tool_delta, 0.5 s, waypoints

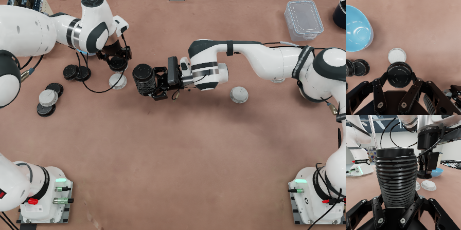R -135 953 507, -97 26 -1, -1 1 100, 84. L -256 945 619, 1 100 1, 100 -1 -1, 77. Camera 1034, -1 93 36, 100 1 0

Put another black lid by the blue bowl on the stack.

R500500500500500500489 L445560357502499513460
